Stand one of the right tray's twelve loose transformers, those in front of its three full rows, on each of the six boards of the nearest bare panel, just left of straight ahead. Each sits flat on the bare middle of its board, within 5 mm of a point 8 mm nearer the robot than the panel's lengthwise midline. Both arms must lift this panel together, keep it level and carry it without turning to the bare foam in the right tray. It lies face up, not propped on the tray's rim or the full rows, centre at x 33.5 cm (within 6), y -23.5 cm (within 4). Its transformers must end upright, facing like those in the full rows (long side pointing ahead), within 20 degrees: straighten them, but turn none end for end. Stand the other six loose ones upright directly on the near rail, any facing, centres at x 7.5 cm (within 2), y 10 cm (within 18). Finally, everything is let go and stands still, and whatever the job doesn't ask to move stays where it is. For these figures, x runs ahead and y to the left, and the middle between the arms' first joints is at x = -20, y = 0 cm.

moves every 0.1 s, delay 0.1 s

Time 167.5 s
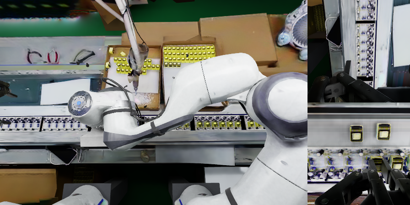C573 R453693280500600500400500498016e567587276 L380642282500600501498499600088e403544168

R496507502
R496506502
R497504503
R499503504
R499502504
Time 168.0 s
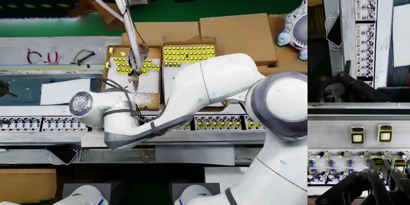C573 R454694280500600500400500498016e567588276 L380642282500600501498499600088e403544168

R500502504
R500502504
R500502504
R500502504
R500502504
R500502504
R500501503
R499501502
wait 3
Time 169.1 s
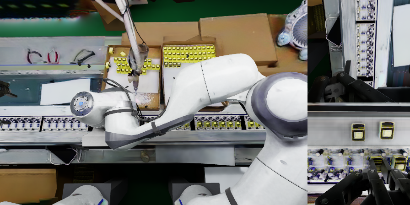C573 R454695281500600501400500498016e567588276 L380642282500600501498499600088e403544168

hold
hold
hold
hold
hold
R500499501500500500514
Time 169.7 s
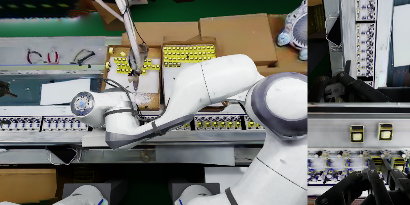C573 R453695280499600500400499498016e567589276 L380642282500600501498499600088e403544168

R501499501500500500509
R500499501500500500509
hold
hold
hold
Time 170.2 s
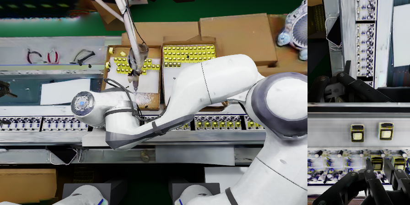C573 R454695280499600500400499498025e567589276 L380642282500600501498499600088e403544168

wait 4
R500498500
R500496500
R500492501
R501488501
R502483500
R504479499
R509478499
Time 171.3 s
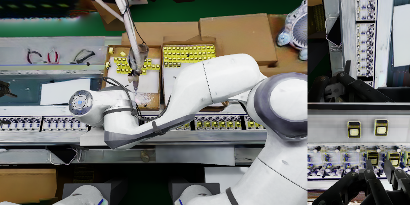C573 R452691282498600502400498498025e568588276 L380642282500600501498499600088e403544168

R514478498498499498500
R523482500498499498500
R530485500498499497500
R538489501498499497500
R544492501498498497500
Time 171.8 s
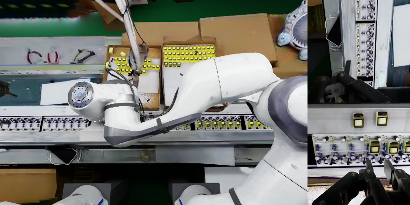C573 R455684285497600502400497499025e573587273 L380642282500600501498499600088e403544168

R547493501498498498500
R548494501498498498500
R548493501498498498500
R546493500498498497500
R545493500498498497500
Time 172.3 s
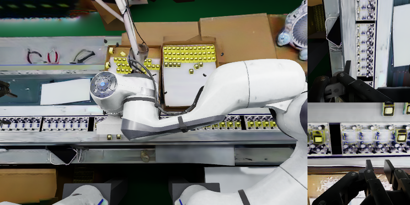C573 R470682290497600501400497498025e586586267 L380642282500600501498499600088e403544168

R544494500498498497500
R544494500498498497500
R544494500498498497500
R544494499498498498500
R543494499498498498500
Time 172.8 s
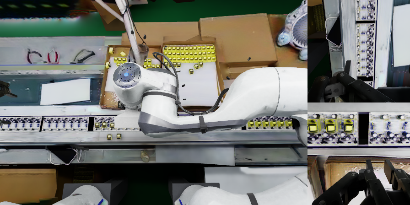C573 R484680296498600502400498497025e597585259 L380642282500600501498499600088e403544168

R543494499498498498500
R542494499498498498500
R540495500498498498500
R538496502497498498500
R536497505497498499500
